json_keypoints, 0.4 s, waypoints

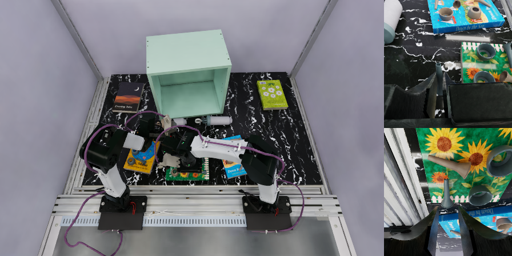R 140 -15 73, 1 0 -100, 100 0 1, 27. L 279 45 74, 4 -98 -20, -100 -5 5, 9. Camera -170 -14 957, 51 3 -86, 1 -100 -2
{"right": {"points": [139.1, -15.7, 193.3, 116.9, -15.2, 73.1, 163.4, -15.2, 73.5]}, "left": {"points": [275.0, 162.8, 97.9, 264.7, 44.6, 74.5, 294.0, 46.1, 72.9]}}

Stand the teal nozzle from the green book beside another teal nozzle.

{"right": {"points": [139.2, -17.2, 191.2, 115.3, -17.6, 71.4, 161.8, -17.9, 71.1]}, "left": {"points": [278.0, 163.0, 89.1, 267.7, 44.5, 69.9, 290.2, 44.7, 69.6]}}
